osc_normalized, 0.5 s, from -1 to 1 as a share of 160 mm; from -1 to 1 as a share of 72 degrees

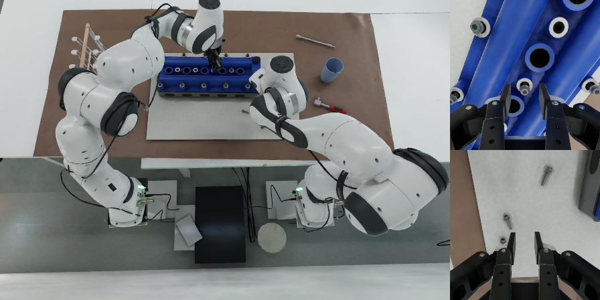R 303 -184 115, 2 1 -100, 100 -2 2, 27. L 507 33 122, 0 1 -100, 89 46 0, 36. Camera -181 -22 1149, 29 0 -96, 0 -100 0

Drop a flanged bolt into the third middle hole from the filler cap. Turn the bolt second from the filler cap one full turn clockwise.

[-0.180, -0.190, -0.237, -0.161, -0.013, -0.024, 0.39, -0.004, -0.001, -0.033, -0.001, 0.005, -0.003, 0.37]
